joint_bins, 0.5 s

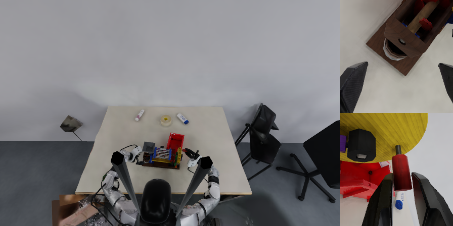R joints -55 -56 42 49 7 -60 15, 389 -144 162, 64 77 -7, 37 -23 90, 18. L joints -70 64 -48 24 -36 43 -60, 347 176 80, 24 -52 -82, -80 -58 13, 81. Camera -49 -47 1061, 65 3 -76, 6 -100 1

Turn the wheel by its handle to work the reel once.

152 115 127 89 118 149 115 0 128 128 128 128 128 128 128 255
